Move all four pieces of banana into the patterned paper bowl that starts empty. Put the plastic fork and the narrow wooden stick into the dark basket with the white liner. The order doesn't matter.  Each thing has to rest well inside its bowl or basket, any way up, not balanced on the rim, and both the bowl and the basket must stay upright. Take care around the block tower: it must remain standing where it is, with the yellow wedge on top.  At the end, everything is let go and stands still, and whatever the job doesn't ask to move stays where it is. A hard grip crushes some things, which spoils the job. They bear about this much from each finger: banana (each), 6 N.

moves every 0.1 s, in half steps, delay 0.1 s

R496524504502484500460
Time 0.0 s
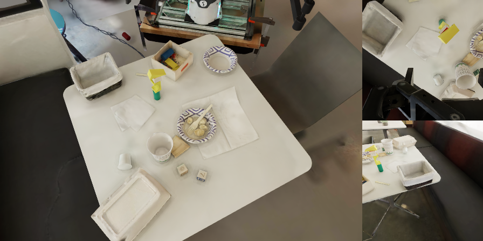C563 R471625402486597482593507464088e530553524

R489548509504470500460
R485570513506456500460
R481580513506450500460
R483584511506448500461
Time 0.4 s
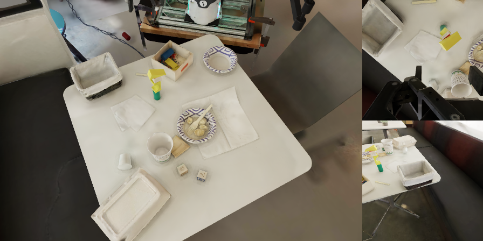C563 R470631404488598483597508477063e529553523

R483582509504446502470
R485580507504446502479
R485580507504446502488
R485578509504444500500
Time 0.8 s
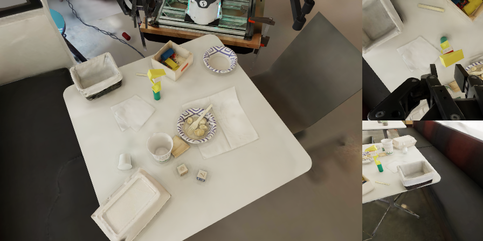C563 R467644406492598485600509503030e525552520

R483578509504444500500
R483580507504444500500
R483580507504446500500
R486580505504446500500
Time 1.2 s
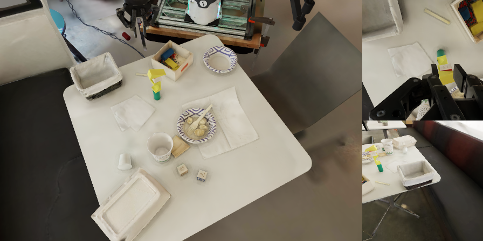C563 R464658410495599488594509534028e522552516

R486580505504446500500
R486580503504446500500
R484580505504446500500
R482580505504446500500
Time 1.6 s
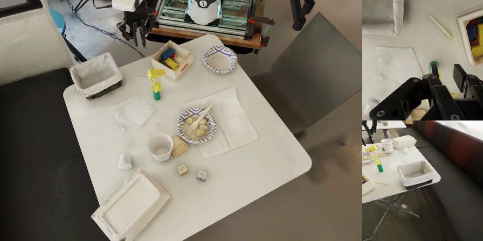C563 R462668412497600491583507556028e519552510

R482580505504448500500
R480582505504448500500
R480582505504448500500
R480582505504446502500
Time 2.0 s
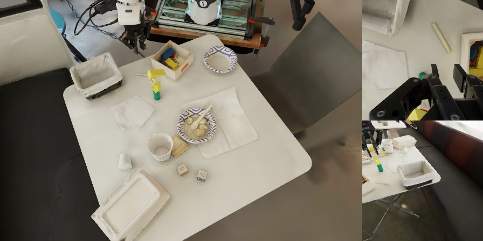C563 R460680414500600494565505576028e516552501

R478582504504446502500
R480578505504450502500
R480570503504456502500
R480558501502462502500
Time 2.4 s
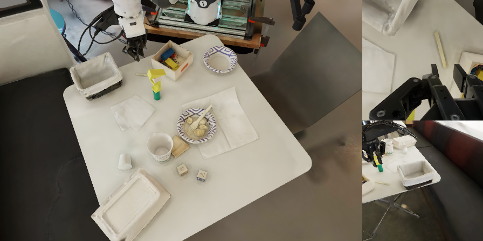C563 R458692416501600498543502590028e514554491

R482536497500474502500
R482526493500478502500
R485520491498482502500
R485518491498482502500
